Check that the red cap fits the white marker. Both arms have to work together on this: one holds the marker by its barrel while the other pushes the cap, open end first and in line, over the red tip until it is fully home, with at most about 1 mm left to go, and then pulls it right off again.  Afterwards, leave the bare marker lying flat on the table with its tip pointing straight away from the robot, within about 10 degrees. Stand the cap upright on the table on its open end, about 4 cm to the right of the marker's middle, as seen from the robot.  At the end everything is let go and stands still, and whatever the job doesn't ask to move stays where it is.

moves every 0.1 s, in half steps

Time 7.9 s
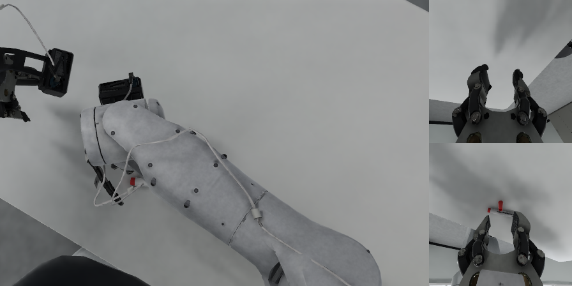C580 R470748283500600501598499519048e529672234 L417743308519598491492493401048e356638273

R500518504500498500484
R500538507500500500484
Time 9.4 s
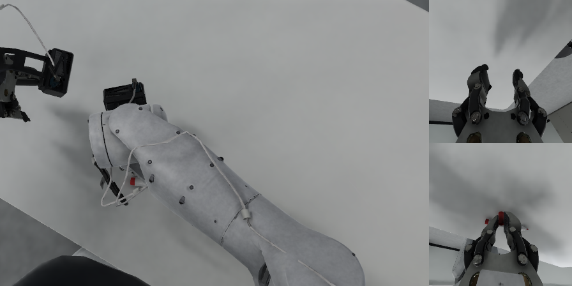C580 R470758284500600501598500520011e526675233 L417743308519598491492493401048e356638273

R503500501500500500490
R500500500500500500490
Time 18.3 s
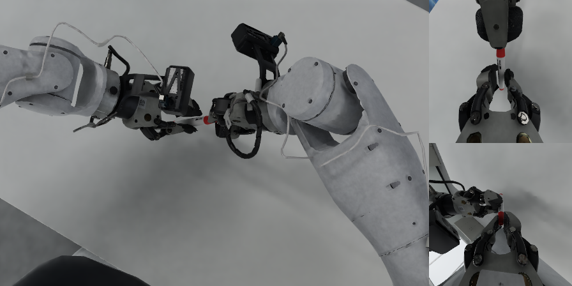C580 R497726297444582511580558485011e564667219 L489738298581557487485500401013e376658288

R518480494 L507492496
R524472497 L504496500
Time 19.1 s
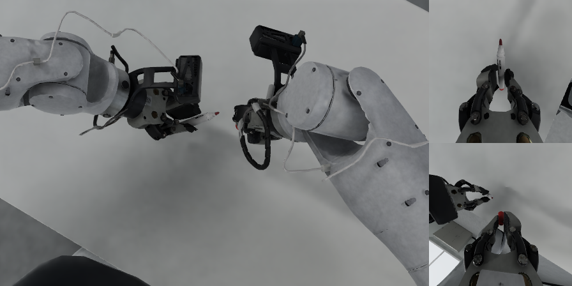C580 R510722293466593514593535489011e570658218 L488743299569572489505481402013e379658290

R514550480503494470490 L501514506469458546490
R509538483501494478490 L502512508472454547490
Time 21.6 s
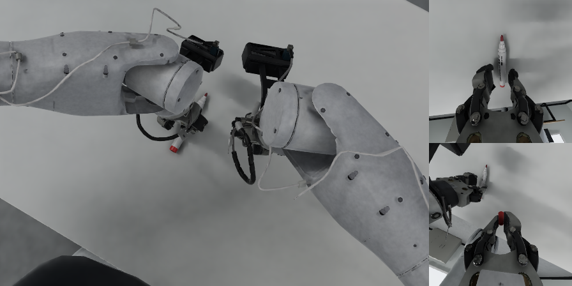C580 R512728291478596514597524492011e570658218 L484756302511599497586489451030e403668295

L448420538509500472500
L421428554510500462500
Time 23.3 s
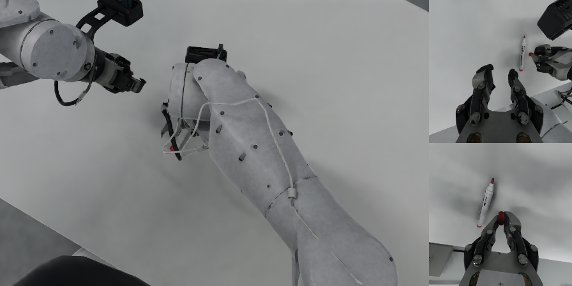C580 R495758298500600501600500490012e533668235 L462740315540592505580468449030e370654285

R500502500499498498520
R500502500500500500517
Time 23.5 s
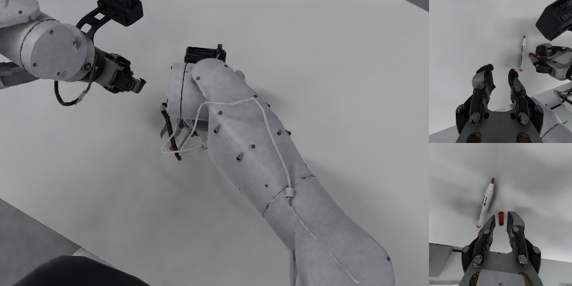C580 R495759298500600501600500491027e533668235 L462740315540592505580468449030e370654285

hold
hold
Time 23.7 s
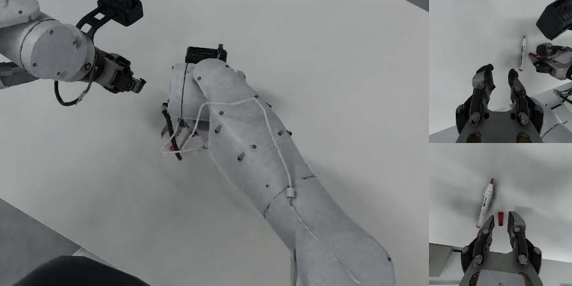C580 R496759298500600501600500490029e533668235 L462740315540592505580468449030e370654285

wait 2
R500464500505500501500
R503426498509500504500
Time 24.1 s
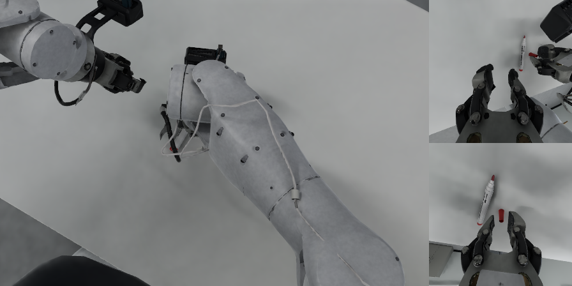C580 R495757297500600502599500490029e535667235 L462740315540592505580468449030e370654285

R518412499521498508500
R528420493532498511500
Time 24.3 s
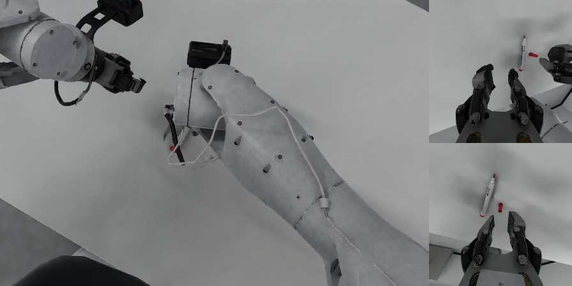C580 R497746297497599512599505490029e547663232 L462740315540592505580468449030e370654285

R527440486527500510500
R520452486516500507500
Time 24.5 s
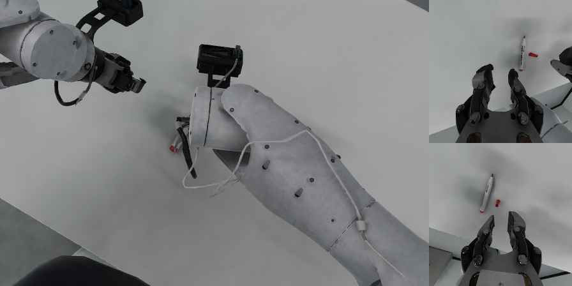C580 R500741296493598519599508491029e556663228 L462740315540592505580468449030e370654285

R511474496507500503500
R505490501
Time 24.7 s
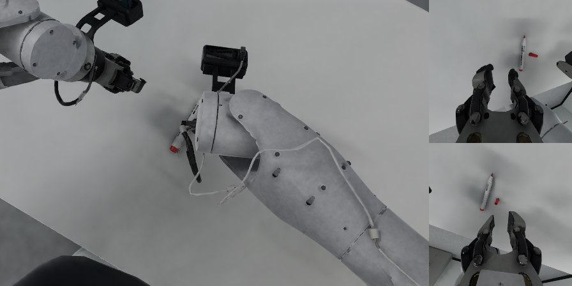C580 R500739295493597521599509491029e558662227 L462740315540592505580468449030e370654285

hold
hold
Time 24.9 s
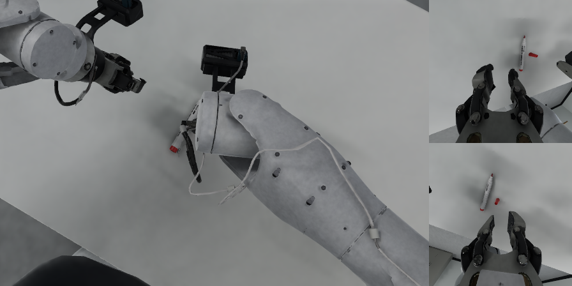C580 R500739295493597521599509491029e558662227 L462740315540592505580468449030e370654285

hold
hold
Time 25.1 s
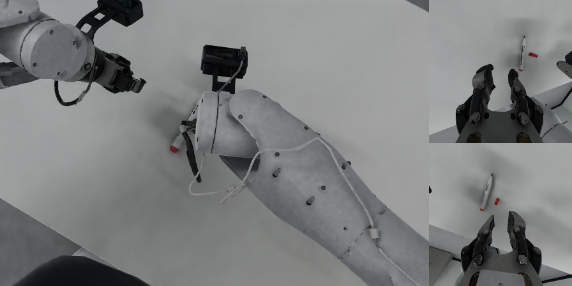C580 R500739295493597521599510491029e558662227 L462740315540592505580468449030e370654285

hold
hold
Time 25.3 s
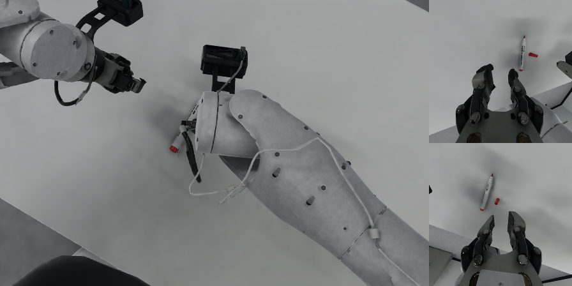C580 R500739295493597521599510491029e558662227 L462740315540592505580468449030e370654285

hold
hold
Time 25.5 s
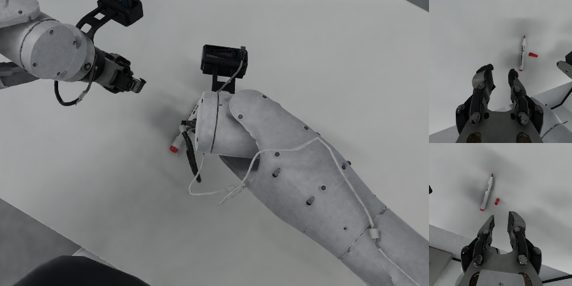C580 R500739295493597521599510491029e558662227 L462740315540592505580468449030e370654285

hold
hold
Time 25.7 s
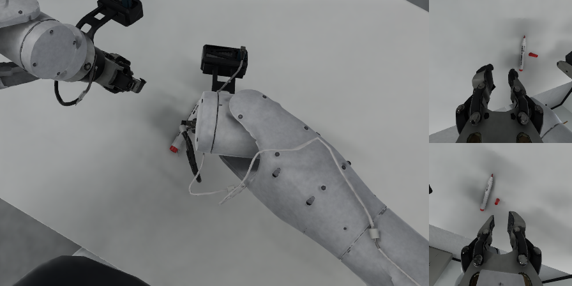C580 R500739295493597521599509491029e558662227 L462740315540592505580468449030e370654285

hold
hold
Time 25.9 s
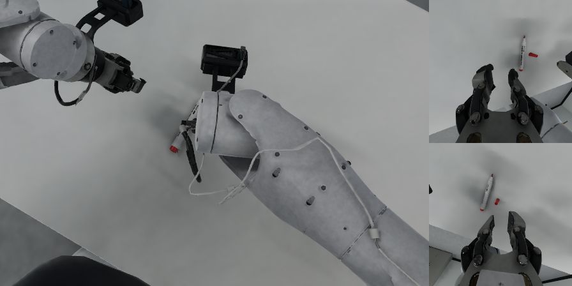C580 R500739295493597521599509491029e558662227 L462740315540592505580468449030e370654285

done
